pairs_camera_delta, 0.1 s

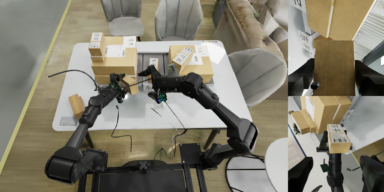R 9 -49 674, -67 -5 74, 38 83 40, 83. L -96 -70 816, 50 -52 69, -18 -84 -51, 62. Camera 954, -1 -50 -87

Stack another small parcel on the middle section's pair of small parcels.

R: position x=+10 y=-9 z=-12 rotation rx=+3.4 ry=+0.8 rz=+0.8 grip=+1 | L: position x=+16 y=-3 z=-20 rotation rx=-0.4 ry=+6.5 rz=-2.7 grip=-11
